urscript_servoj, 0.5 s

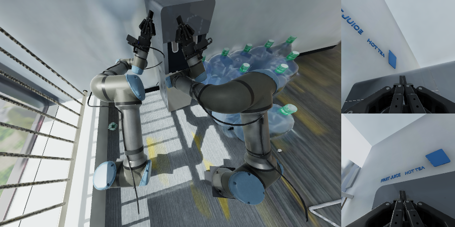R joints -58 -136 -70 76 100 12, 685 2 863, 45 46 76, 73 -68 -3, 0. L joints -83 -143 -56 80 63 -41, 760 155 866, 45 -40 80, -66 -75 0, 0. Camera 53 -8 1061, 48 7 -87, 7 -100 -4
servoj([-1.0100, -2.3744, -1.2284, 1.3241, 1.7389, 0.2090]) # right
rq_move(255) # right
servoj([-1.4495, -2.4991, -0.9731, 1.4021, 1.1023, -0.7209]) # left
rq_move(254) # left

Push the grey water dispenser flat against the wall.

servoj([-0.9412, -2.4240, -1.1446, 1.2668, 1.6518, 0.1077]) # right
servoj([-1.3748, -2.4950, -0.9355, 1.2978, 0.9694, -0.7579]) # left
rq_move(255) # left
